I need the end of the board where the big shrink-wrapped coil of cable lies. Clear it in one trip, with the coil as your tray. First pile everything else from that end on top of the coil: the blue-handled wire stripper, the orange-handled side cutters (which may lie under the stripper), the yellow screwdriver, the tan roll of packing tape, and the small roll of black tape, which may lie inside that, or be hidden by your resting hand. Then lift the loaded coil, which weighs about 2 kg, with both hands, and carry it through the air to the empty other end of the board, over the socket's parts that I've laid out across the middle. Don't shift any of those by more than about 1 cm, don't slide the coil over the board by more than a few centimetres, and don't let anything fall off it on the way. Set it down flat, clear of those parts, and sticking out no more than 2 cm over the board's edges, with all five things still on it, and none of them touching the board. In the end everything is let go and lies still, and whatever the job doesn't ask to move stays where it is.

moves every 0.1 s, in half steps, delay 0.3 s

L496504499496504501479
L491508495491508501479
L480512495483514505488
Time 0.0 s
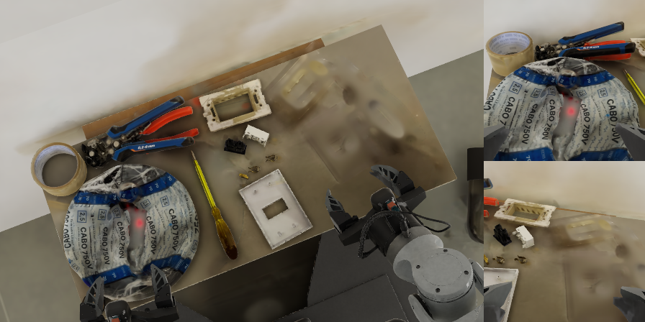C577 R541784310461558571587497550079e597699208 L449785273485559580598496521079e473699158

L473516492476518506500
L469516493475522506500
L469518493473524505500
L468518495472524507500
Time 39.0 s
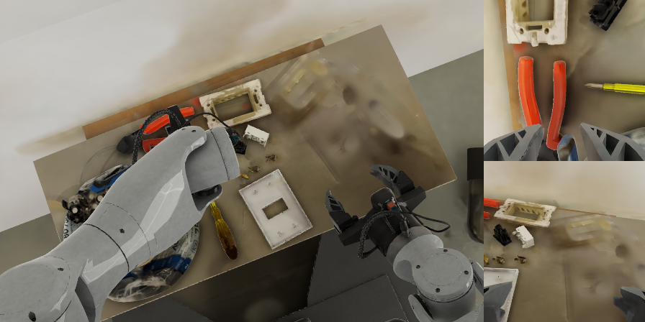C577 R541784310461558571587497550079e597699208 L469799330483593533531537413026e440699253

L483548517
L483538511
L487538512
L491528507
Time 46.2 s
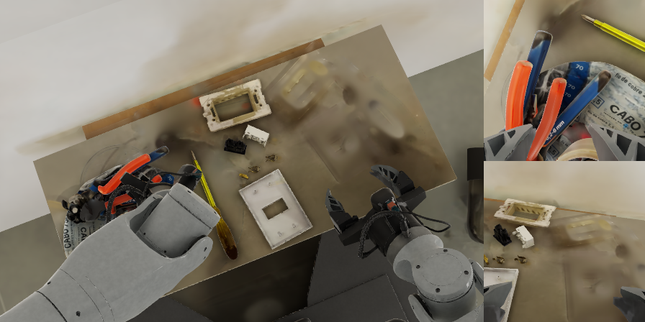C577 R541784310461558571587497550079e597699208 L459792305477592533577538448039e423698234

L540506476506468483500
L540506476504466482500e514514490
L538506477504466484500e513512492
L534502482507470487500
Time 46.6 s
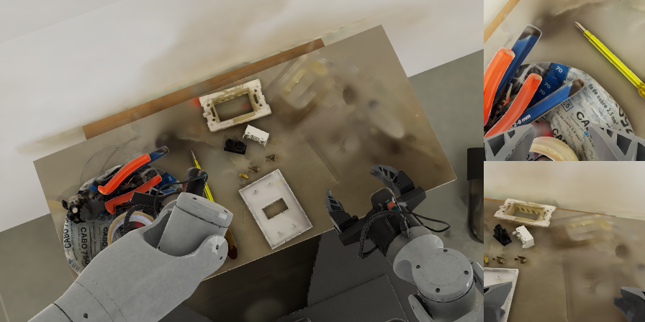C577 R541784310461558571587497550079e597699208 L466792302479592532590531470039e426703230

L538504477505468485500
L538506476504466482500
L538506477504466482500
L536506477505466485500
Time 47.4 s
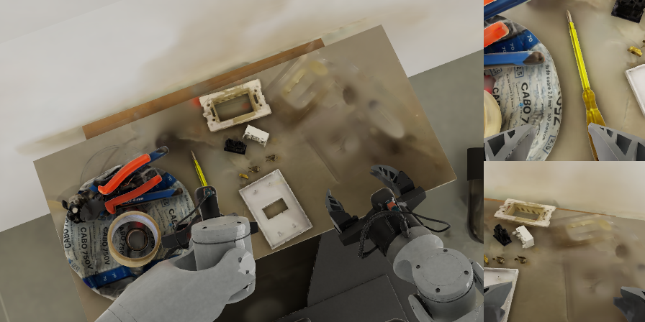C577 R541784310461558571587497550079e597699208 L480794294485594531598510520039e434711223

L521520484499490496500
L515516488501492498500e521512484
L512510491e515508486
L508512490
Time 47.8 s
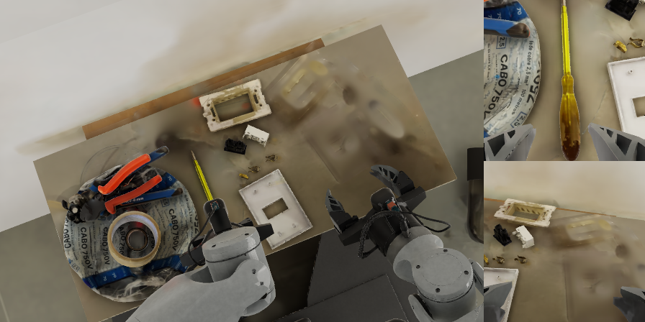C577 R541784310461558571587497550079e597699208 L487796290487594532594501535039e438713219

L504512495
L506512494
L507512492
L509512493499498497500
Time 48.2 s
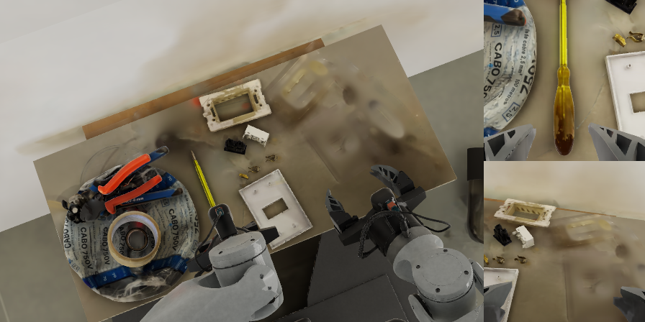C577 R541784310461558571587497550079e597699208 L489798289487594532593500537039e441715217

L508512494
L504510495
L501506496
L501504496
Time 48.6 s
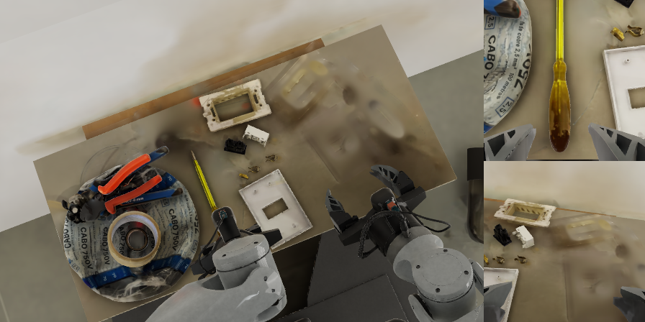C577 R541784310461558571587497550079e597699208 L490799288488594532593500538039e442715217

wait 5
L496514505
L492528510
L486550516
L484562522
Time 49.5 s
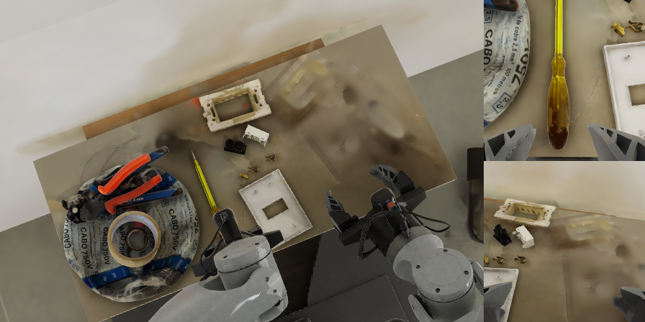C577 R541784310461558571587497550079e597699208 L491801288488594531593499538039e443716217

L485542514
L488528510
L495528515
L494522511
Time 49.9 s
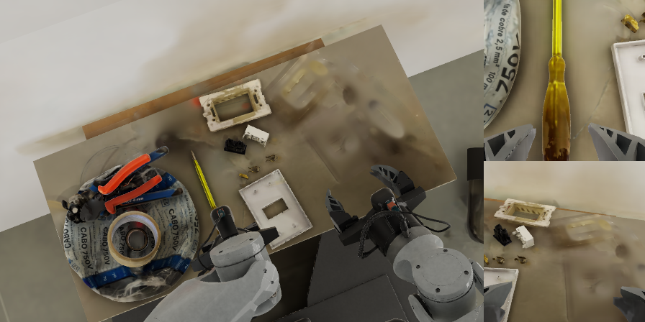C577 R541784310461558571587497550079e597699208 L489810290488594531593499538039e445716220

L494512506
L496504505501500503461
L497500503501500503461
L499498502500500500474
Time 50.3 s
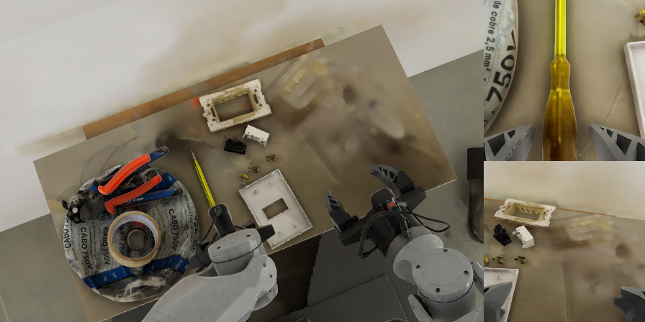C577 R541784310461558571587497550079e597699208 L488815292488594531593499538039e447717222

L499498504500500500478
L499498504500500500478
L499498504500500500478
L499490502
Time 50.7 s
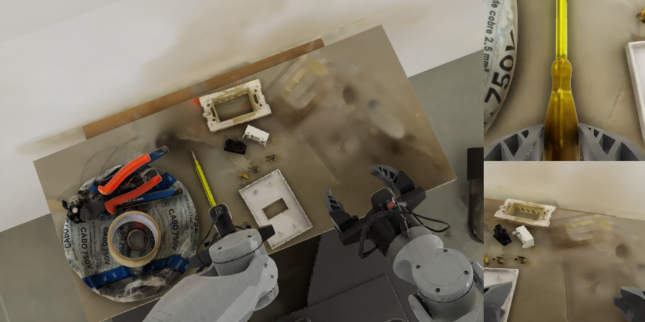C577 R541784310461558571587497550079e597699208 L488816292487594531593500538023e448717222

L499484502
L499454502
L499428502
L502432505
L504446506e492500482
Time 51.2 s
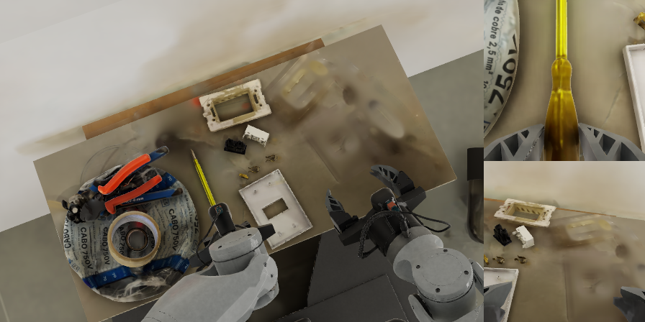C577 R541784310461558571587497550079e597699208 L488813292487594531593501538023e447716221

L501472503e498502487
L502492501
hold
hold
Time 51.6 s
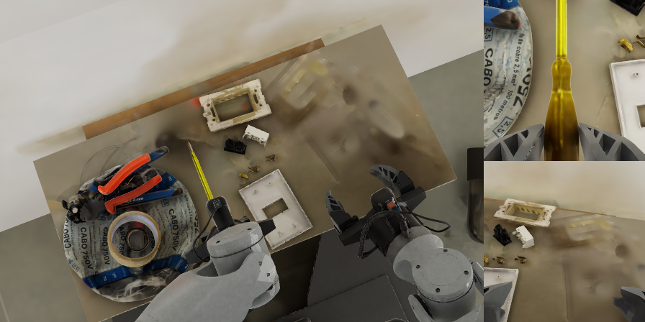C577 R541784310461558571587497550079e597699208 L488802293487594531593500538023e443716219

hold
L493498495500508500490
L488498492502514501490
L477494487503524503490
L469492485503534503490
L463490485502538505490
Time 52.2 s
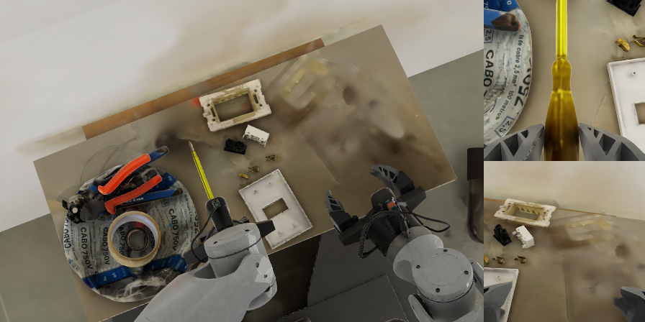C577 R541784310461558571587497550079e597699208 L487801292488594532594500535023e441715218

L463490485502536505490
L467488486503536503490
L463490485503538503490
L463490485502538505490
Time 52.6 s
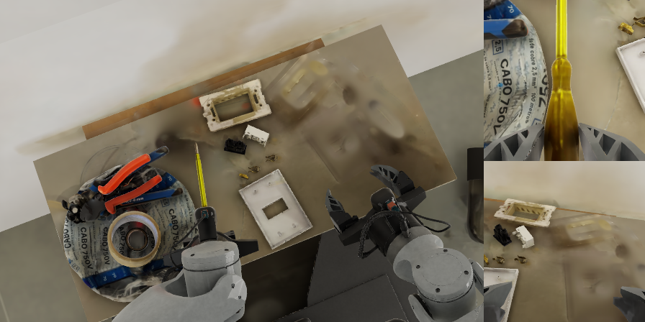C577 R541784310461558571587497550079e597699208 L481800289494593535599502512023e431710215

L464490483502536505490
L466490483503536503490
L462492482502536505490
L462492482502536505490
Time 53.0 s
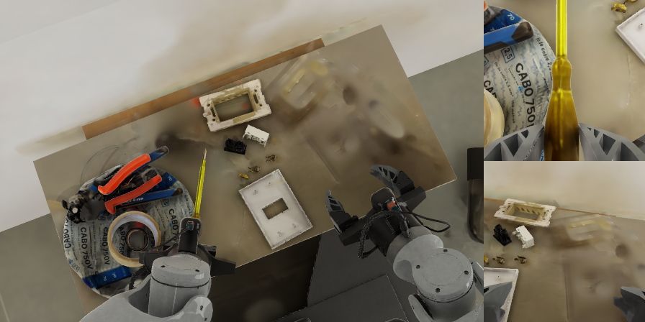C577 R541784310461558571587497550079e597699208 L474798285502593537599504485023e420702213

L464490483503536503490
L462492482502536505490
L463494485502536505490
L463496485503536503490
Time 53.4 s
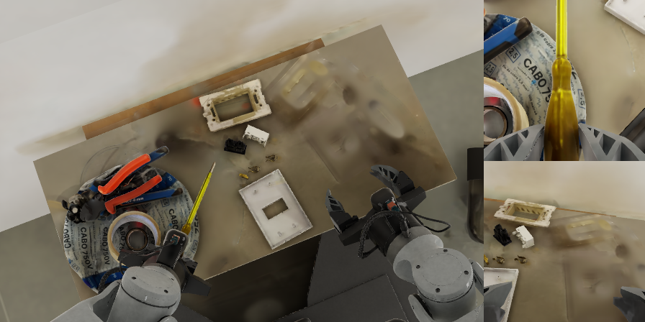C577 R541784310461558571587497550079e597699208 L467797281510592538591507460023e412693212

L460498486502536505490
L457502484502534507490
L458502487502534505490e487474489
L457502484502534505490e490476488
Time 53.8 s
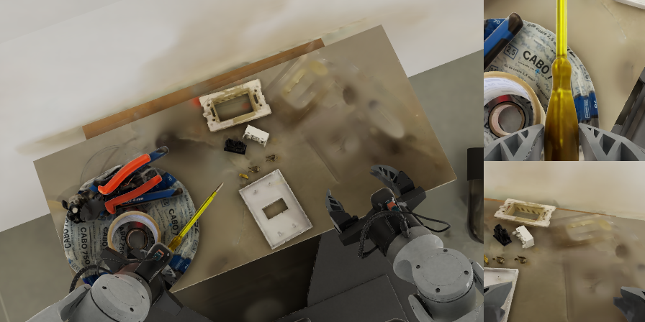C577 R541784310461558571587497550079e597699208 L460796278518592536577510437023e407685210

L456502486502534505490
L458504487501534504490
L456504486501534504490
L466522494503524503490
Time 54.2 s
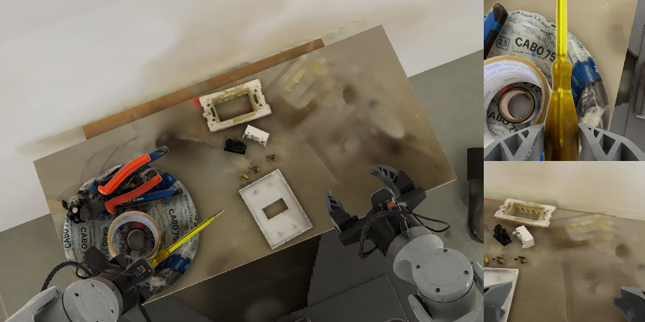C577 R541784310461558571587497550079e597699208 L453796274524592532557513419023e404679209

L475540499501514503490
L489546500499506502490
L494544500
L499532497
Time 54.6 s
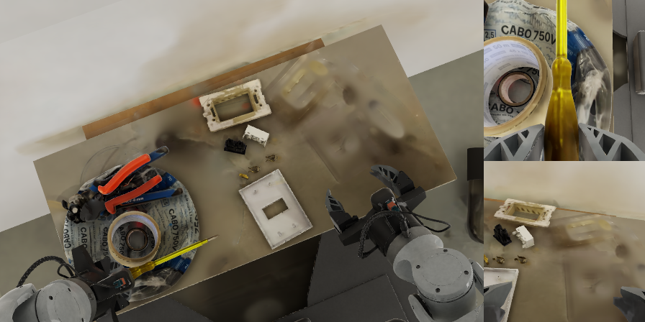C577 R541784310461558571587497550079e597699208 L446799272528592528539515409023e403677210

L499518497
L501508498500500500514
L500504500500500500511
L501502498500500500509
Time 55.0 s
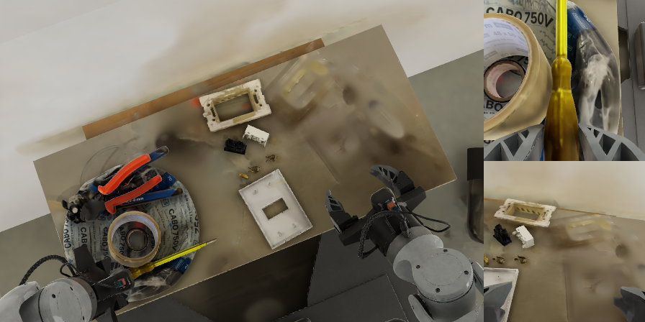C577 R541784310461558571587497550079e597699208 L445806273528592527538515409023e405681213

hold
hold
hold
L501480496
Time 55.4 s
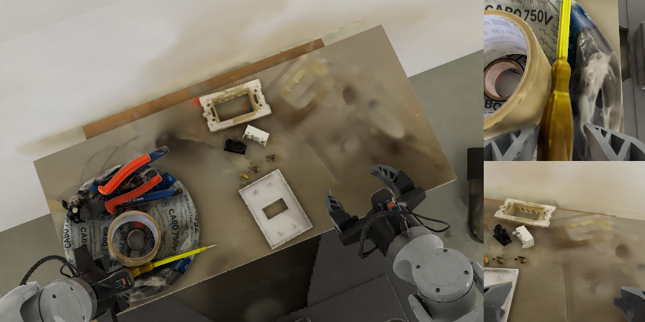C577 R541784310461558571587497550079e597699208 L445806273528592527538516409032e405682213

L500458494
L498446499
L497444501
L499464504
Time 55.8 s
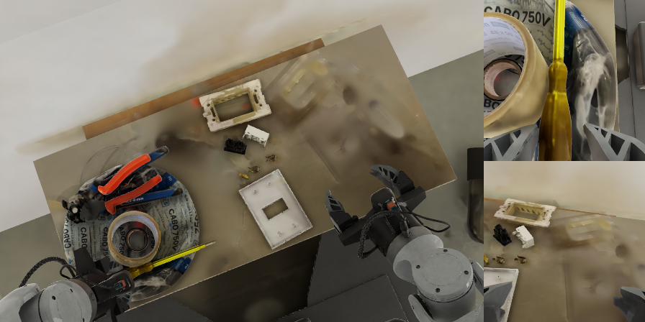C577 R541784310461558571587497550079e597699208 L445804272528592527538515409032e404680212

L500486506
L500496506
L498498506
L498498506
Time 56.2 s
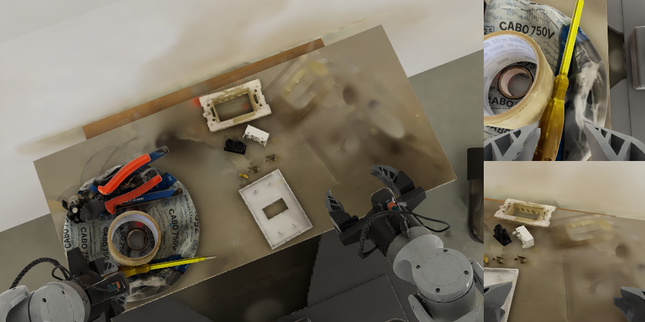C577 R541784310461558571587497550079e597699208 L445796271528592527538515409032e402675208

L499498504
L499498504
hold
hold
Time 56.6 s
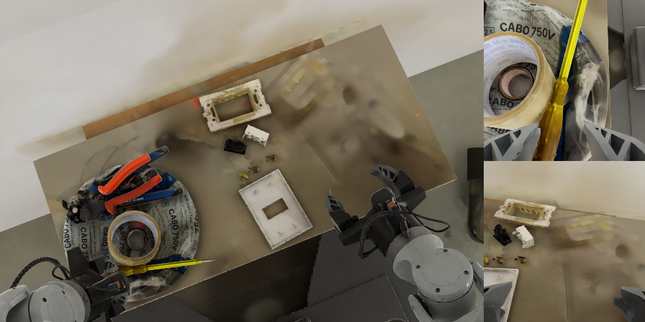C577 R541784310461558571587497550079e597699208 L445796271528592527538515409032e402675208

hold
hold
R500500500500500500481 L499500502499496497528
R500500500500500500481 L495500502499490496528
R500500500500500500489 L488500504497478490516
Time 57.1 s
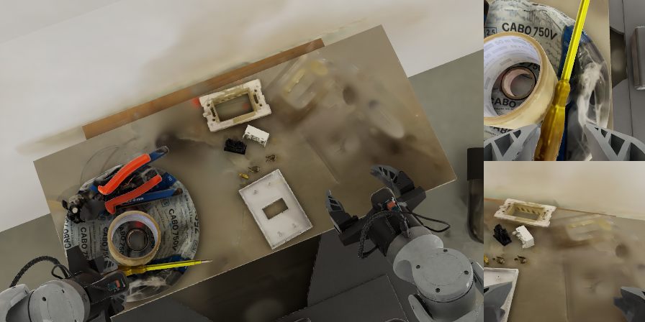C577 R541784310461558571587497550079e597699208 L444796272528592527538515409032e402675208

L483502500495470485500
L477502505497466486500
L475502504495466485500
L478502503495466485500
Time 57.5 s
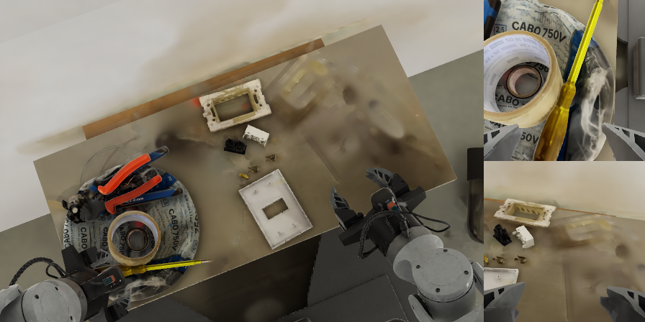C577 R541784310461558571587497550060e597699208 L444796273530591529548512413059e402675208

L475502504495464485500
L478502503495466485500
L475502504497466486500
L476502502495464485500
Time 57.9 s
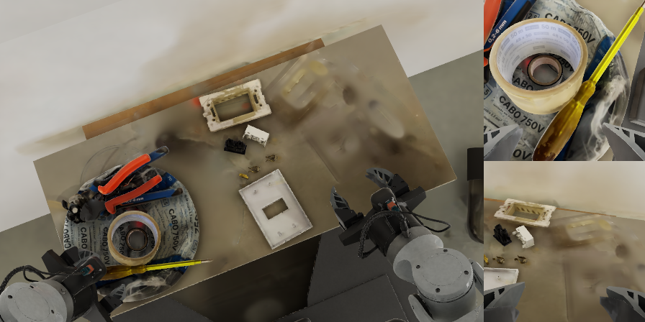C577 R541784310461558571587497550060e597699208 L440795274533588534569502427059e402675206

L477502500495464485500
L475502504495466485500
L476502502495466485500
L475502504495464485500
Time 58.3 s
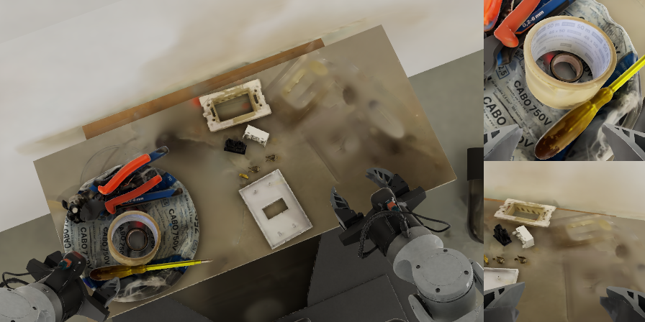C577 R541784310461558571587497550060e597699208 L436795276534586539584491447059e402675204

L476502502495464485500
L475502504497466486500
L476502502497466486500
L476502502495466485500
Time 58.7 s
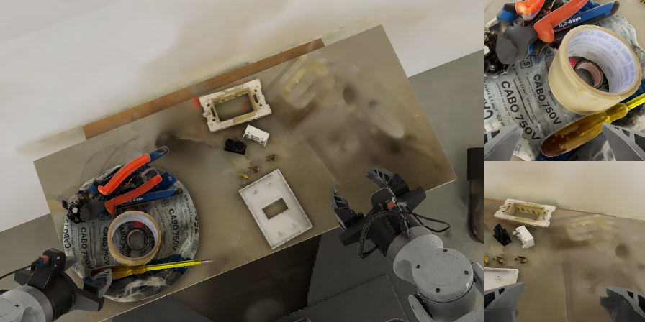C577 R541784310461558571587497550060e597699208 L433795277533583545593480470059e403675202

L476502502495466485500
L475502504494464487500
L474502501494464487500
L476506502496472488500
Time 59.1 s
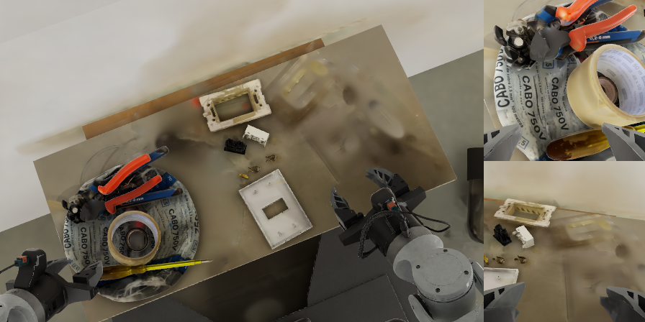C577 R541784310461558571587497550060e597699208 L429795279531581550595468493059e403676201

L474510501496480492500
L480508503498484493500
L489506502498490495500e505510493
L489508500499494497500
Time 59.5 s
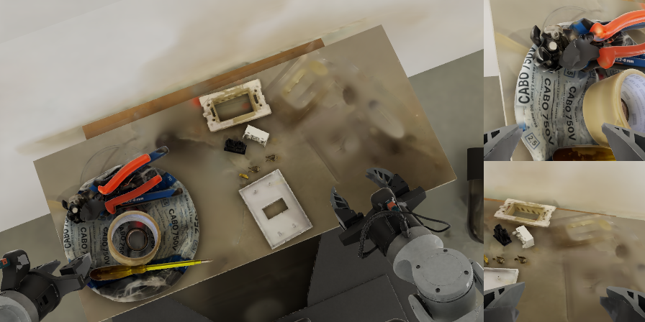C577 R541784310461558571587497550060e597699208 L424795280527580554590460515059e403676200

L489506502
L487508500
L489508500498496499500
L489508502
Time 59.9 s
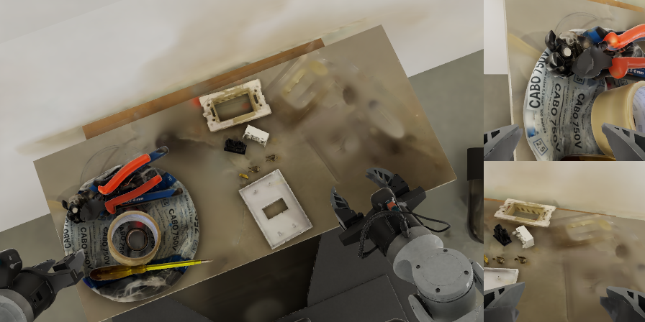C577 R541784310461558571587497550060e597699208 L422796281526580555588458520059e404678200

L491504501
L494502500
hold
hold
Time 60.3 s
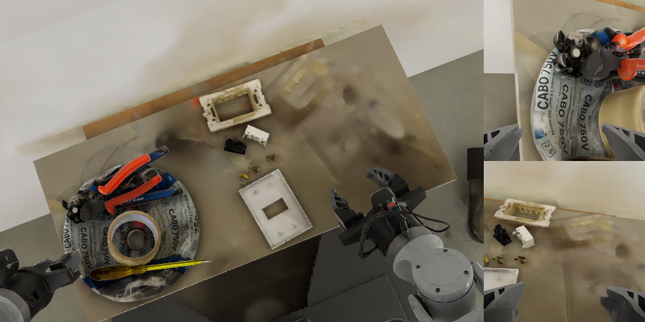C577 R541784310461558571587497550060e597699209 L420797281525580554588457522059e404679200

hold
R490500503499500502500e499504504
R465500509499502510500e495514515
R429500515495506520500e491526531
R395498520491506526500e486538546
R365496520487502531500e480546563
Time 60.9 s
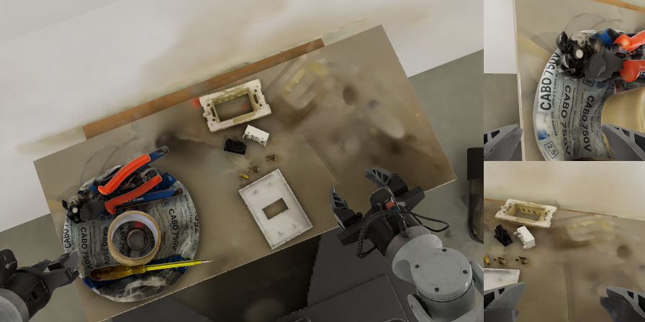C577 R539784311460558571587499550060e597700210 L420797281525580554588457522059e404679200

R347494518484500533500e477550577
R338494508481498529500e473548588
R338496495479492524500e469544597
R345500483477488517500e467538605
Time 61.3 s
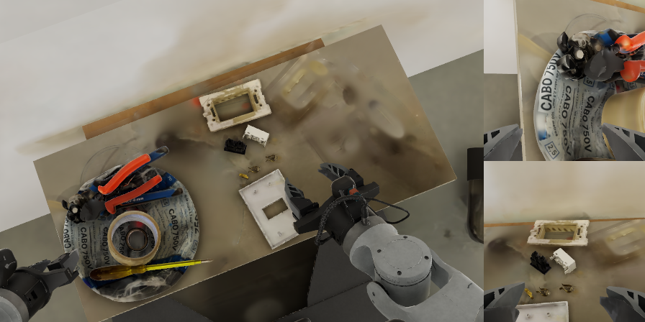C577 R518784313453556568587520545060e594707219 L420797281525580554588457522059e404679200

R363508474476486508500e465528611
R384516467476482502500e466518613
R414524467479482493500e467508609
R446534472485482484500e470500602
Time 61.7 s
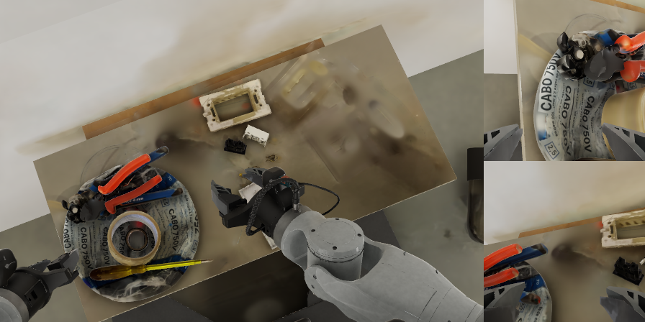C577 R487785310442559556581541542060e588715238 L420797281525580554588457522059e404679200

R469536478488484481500e473492592
R493536489490488480500e478488579
R505532498494490481500e483486566
R511524504497492484500e487488548
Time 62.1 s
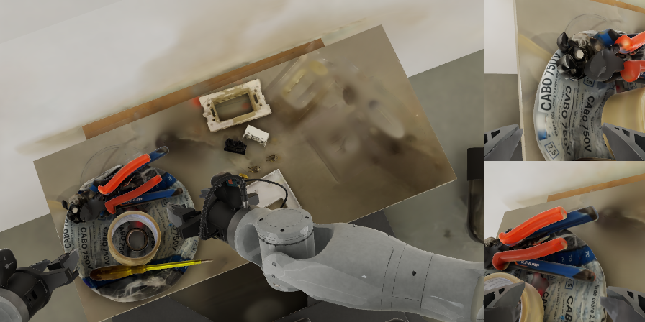C577 R472792303440570539579543543060e581717258 L420797281525580554588457522059e404679200

R511514506500494489500e492492529
R505506504e497496514
R502504501
hold
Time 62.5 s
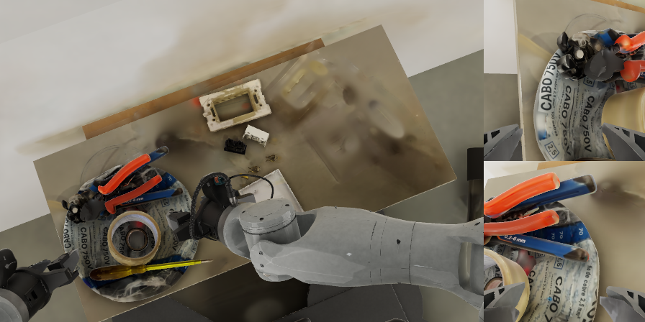C577 R472797301447579532581536546060e578715270 L420797281525580554588457522059e404679200

hold
hold
hold
R497518503 L502518505
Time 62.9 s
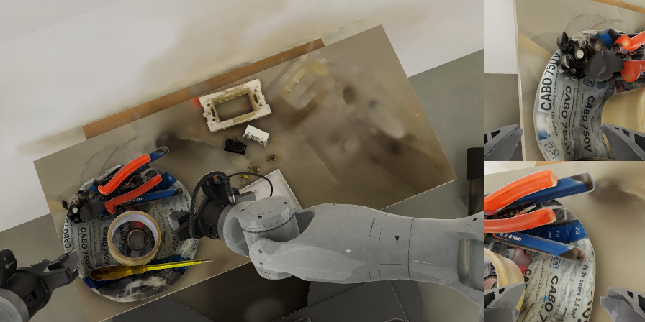C577 R473798302448579531581534547060e577714271 L420797281525580554588457522059e405680201

R492536506 L505536510
R484554509 L509556516
R478564515 L508566518
R485542512 L505544510
R487524508 L502528507
R481520510 L502526513
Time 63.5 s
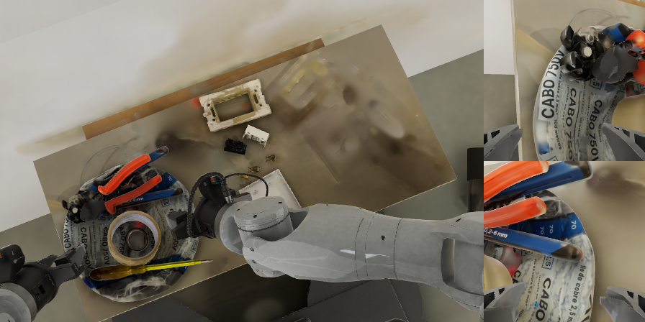C577 R471806303448580531581535547060e572715271 L421805284525580555587457522059e407685205

R485516507 L508520513
R492508506 L502510507
R495504502500500500460 L497502503500500500460
R496500501500500500460 L499500502500500500460
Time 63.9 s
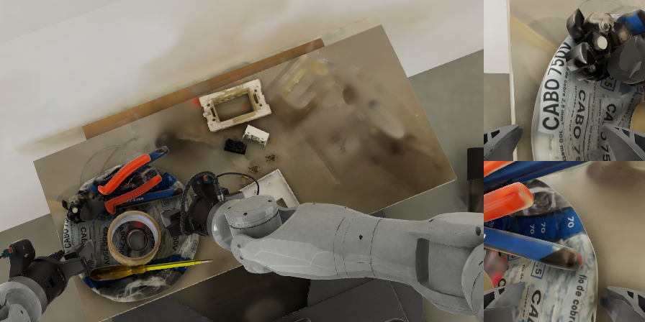C577 R468812305448580531582535546060e565716271 L423812287525580555587457523059e411691209

R497498501500500500460 L497500501500500500460
R497498501500500500460 L507498505501502498464
R497498501500500500460 L507496505501502498464
L507498505503502499464
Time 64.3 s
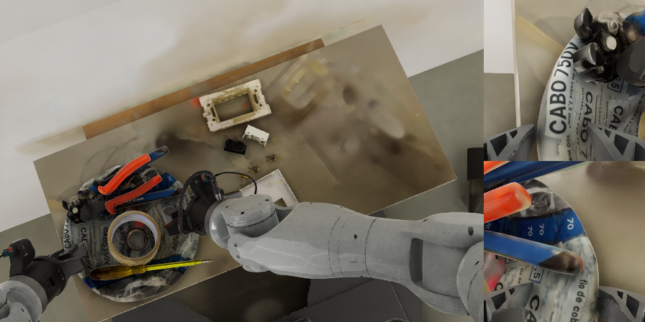C577 R467813305449580531582534546048e564716271 L422813287524580554588458523036e411692210

R494496498 L511496504
R491492497 L513494505
R484484492 L523488508
R474478489 L530482511
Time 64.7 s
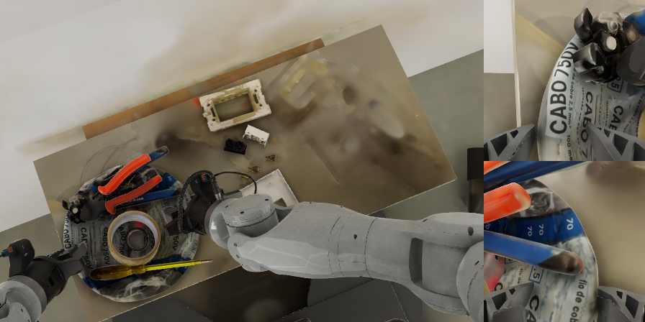C577 R467813305449580531582534546047e564716271 L421813287525580554588458523036e411692210

R466470483 L536478513501500496466
R456462480500498506490 L543474517502502494467
R452448481499496510490 L546462521505502493468
R450438480500496513490 L546452525506504494468
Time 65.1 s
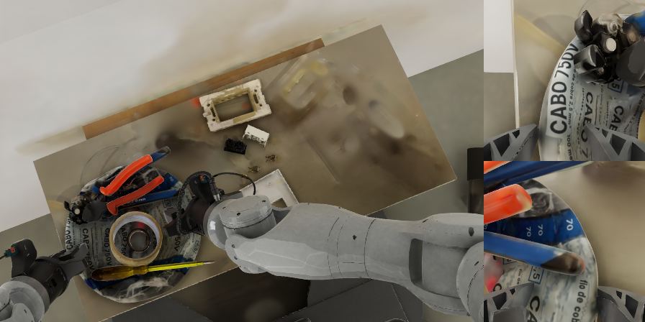C577 R468813305452582532583531545047e564716271 L422812286522582553588460524033e410691209

R451428482500496513490 L547440528507504492490
R452422479498496512490 L547434528508506490490
R452420481497496514490 L547432528508506490490
R454422481497496514490 L547432528508504490490
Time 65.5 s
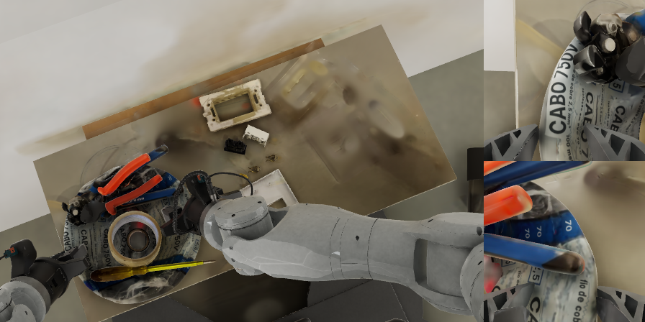C577 R468808305454582533584529545046e566716271 L422808285520583552589462526032e408687206

R454434479497494514490 L550444526508504490490
R455446478497494514490 L549456528508506490490
R456458476498494512490 L547468528506506489490
R455464478498496512490 L547476528508506490490
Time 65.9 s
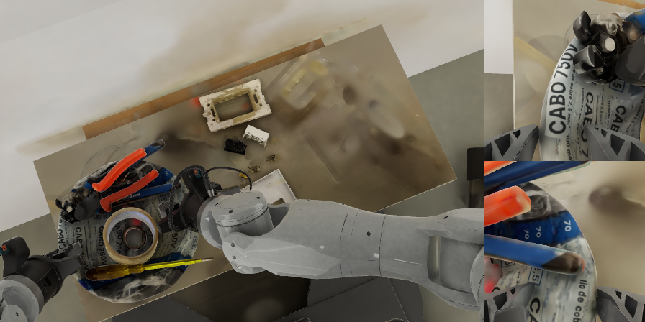C577 R468799305454582534585529545046e569715272 L422799285519583552589463527032e405681203

R455468478495496513490 L547478528508506490490e505510498
R454470475495494513490 L547480528508506490490
R456470476497494514490 L548480526508504490490
R456470476498494512490 L548482526508504490490
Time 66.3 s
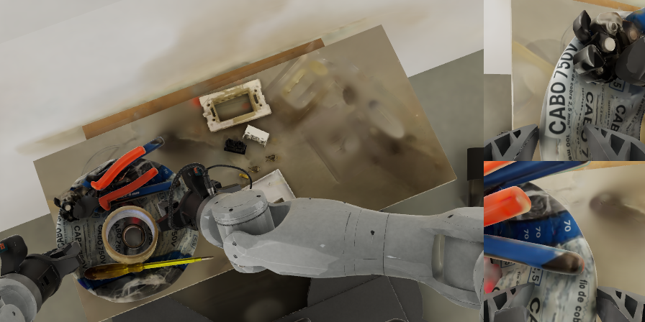C577 R468797305454582534585528545046e570715272 L422796285519583552589463526032e404680202

R456470476498494512490 L548482526508504490490
R454470475497494514490 L548480526508506490490
R454470475497494514490 L548480526508506490490
R454470475498494512490 L548480526508506490490
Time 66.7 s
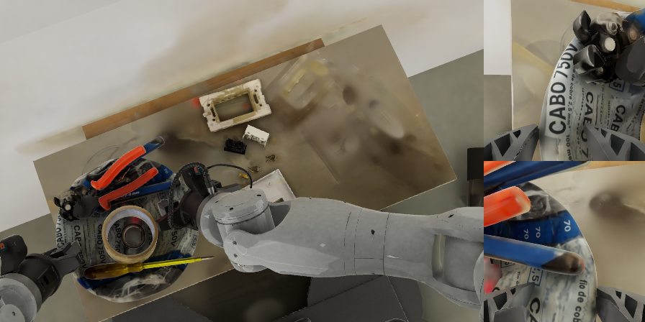C577 R468797305454582534585529545046e570715272 L422796285519583552589463526032e405680201

R461470480498494512490 L554480528508506490490
R466470482497494514490 L561480530508506490490
R485470488497494514490 L578480538508504488490
R498472493498494512490 L591480543507504487490
R511472498496494511490 L604480548506506489490
R522474499495494513490 L613478551508506490490
R502472494497494514490 L594476546510506491490
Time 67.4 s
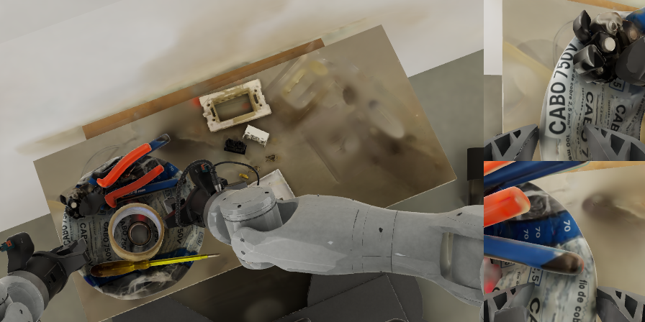C577 R472797307454582534585529545046e574714273 L426796287519583552589463526032e405681202

R503474492495496513490 L595474544508506488490
R513474494495494513490 L605476546508504490490
R517476500498494512490 L611474551508504490490
R517476500496494511490 L611474551508506488490
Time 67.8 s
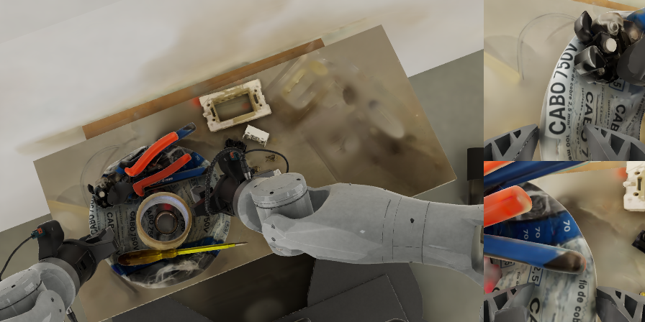C577 R482797311454582534585529545045e583711274 L436797291520583552589463526032e407685204

R520476499495494513490 L614472549508506488490
R516476497495494513490 L610472548508506488490
R516476497496496511490 L610470550508506490490e529538521
R519478500498496512490 L613470551508504490490e534542523
